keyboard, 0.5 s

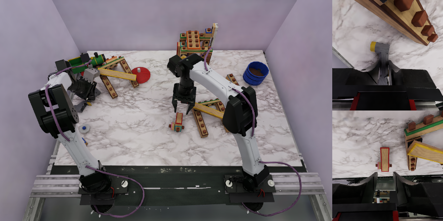R 73 748 417, -6 100 -8, 99 4 -15, 49. L -388 825 538, 28 87 42, 83 -1 -55, 26. Camera 848, 0 88 48, 100 0 0

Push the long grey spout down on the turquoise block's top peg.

R> a18 r7 w4 i4 e4 j1 z17 L> d2 r33 s4 x26
